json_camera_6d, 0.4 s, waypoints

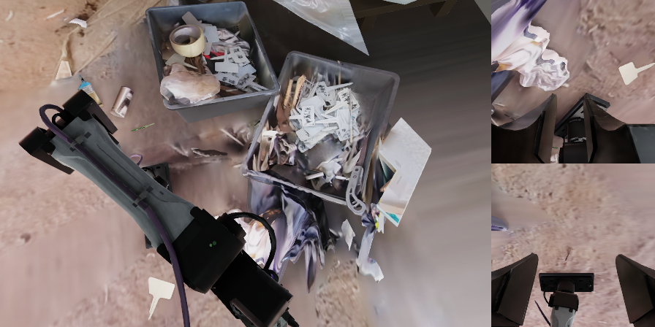R 151 393 350, 47 22 86, 20 92 -35, 87. L -33 199 591, 14 49 86, -71 66 -26, 29. Camera 772, -3 -36 -93
{"right": {"position": [0.151, 0.393, 0.350], "rotation": [0.862, -0.331, -0.384, 0.199, 0.917, -0.345], "gripper": 0.087}, "left": {"position": [-0.033, 0.199, 0.591], "rotation": [0.691, 0.576, -0.436, -0.709, 0.656, -0.257], "gripper": 0.029}}

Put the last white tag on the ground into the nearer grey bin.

{"right": {"position": [0.150, 0.393, 0.350], "rotation": [0.862, -0.332, -0.384, 0.199, 0.917, -0.345], "gripper": 0.087}, "left": {"position": [-0.138, 0.274, 0.604], "rotation": [0.127, 0.803, -0.582, -0.991, 0.130, -0.036], "gripper": 0.030}}
